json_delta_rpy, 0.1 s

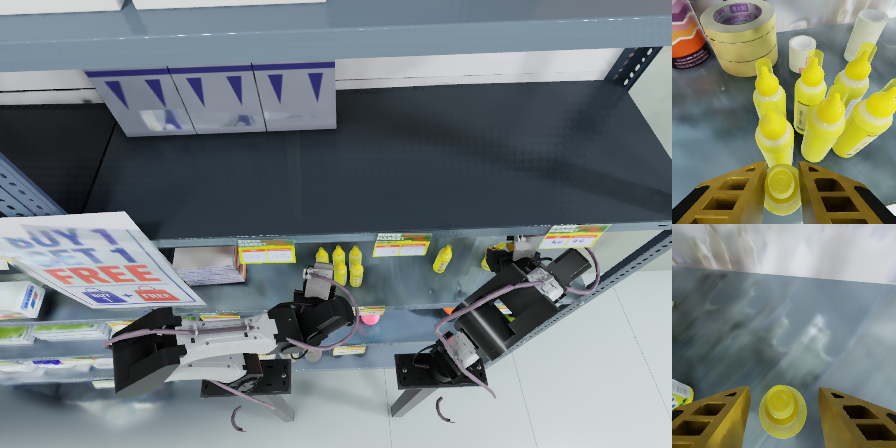R 267 -411 104, 85 15 -51, 17 -99 -2, 42. L 193 45 103, 85 -15 -51, -18 -98 -1, 19. Camera -183 16 984, 52 -1 -85, -4 -100 -1

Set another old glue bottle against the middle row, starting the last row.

{"right": {"grip": 0.10}, "left": {"grip": 0.33}}
